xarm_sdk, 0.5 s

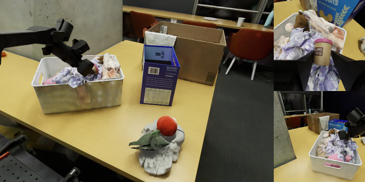R 604 -27 190, 59 -36 -72, -51 -86 1, 41. Camera -9 -422 551, 81 22 -55, 30 -95 6
arm.set_servo_cartesian([603.7, -27.4, 189.9, 179.1, -43.6, -29.9])
arm.set_gripper_position(400)

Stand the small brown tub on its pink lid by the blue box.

arm.set_servo_cartesian([597.6, -108.6, 247.7, 220.8, -28.5, -80.3])
arm.set_gripper_position(0)
